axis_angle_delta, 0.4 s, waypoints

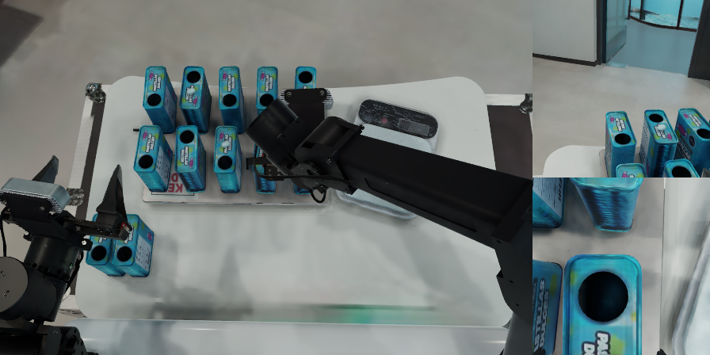R 322 -21 120, 46 1 -89, 3 -100 1, 52. L 247 274 239, 99 -16 -7, -15 -99 8, 88. Camera 0 1 872, 36 5 -93, 3 -100 -4

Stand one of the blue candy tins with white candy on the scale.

right position: 1.1 -0.1 -1.6; rotation: -0.66 0.71 0.23 0.2; gripper: 5.1
